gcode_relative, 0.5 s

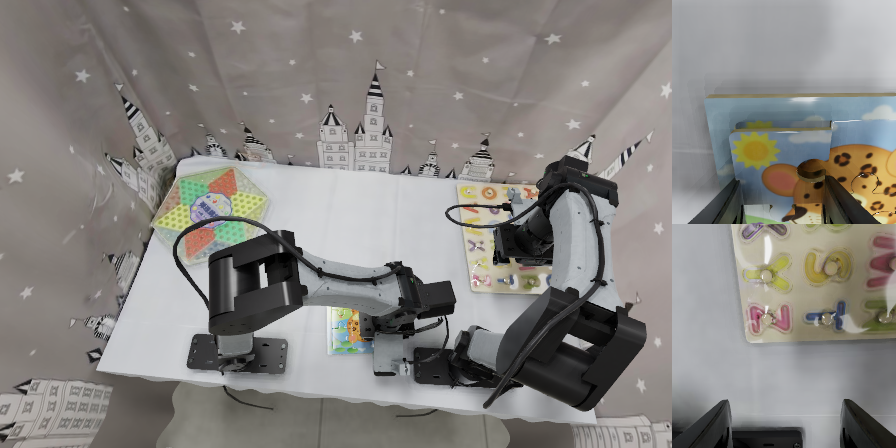R 190 -305 135, 0 0 -100, 0 -100 0, 54. L 66 -63 20, -1 1 -100, -11 99 1, 39. Camera -120 20 827, 47 3 -88, 6 -100 0

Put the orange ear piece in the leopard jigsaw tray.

T1 G91 G1 X0.0 Y0.0 Z0.0 A0.0 B0.0 C0.0 S55.0
T2 G91 G1 X-0.8 Y0.4 Z1.2 A0.0 B0.0 C0.0 S55.1
